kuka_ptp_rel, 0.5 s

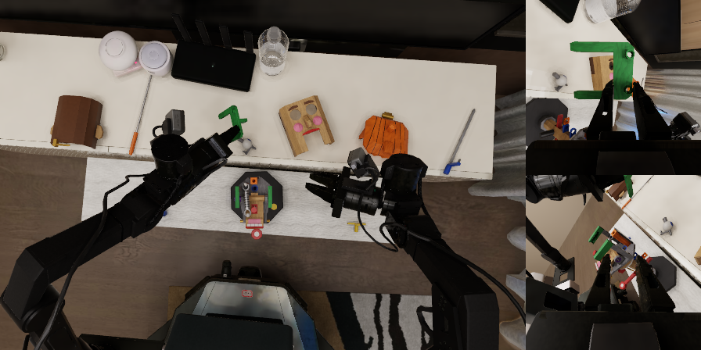R joints 8 100 -66 -8 64 -4, 410 -133 195, 17 96 -23, 64 -28 -71, 27. L joints -34 107 -81 -19 3 -54, 503 40 198, 69 -52 -50, 18 -55 81, 24. Camera 384 -34 870, 5 1 -100, 8 -100 -1

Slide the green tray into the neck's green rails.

R: PTP_REL {A1 5.83, A2 -0.51, A3 -8.57, A4 0.98, A5 -3.94, A6 27.93}
R: GRIP(28.5)
L: PTP_REL {A1 -4.85, A2 -6.87, A3 11.50, A4 -16.04, A5 -2.86, A6 -14.08}
L: GRIP(0.0)
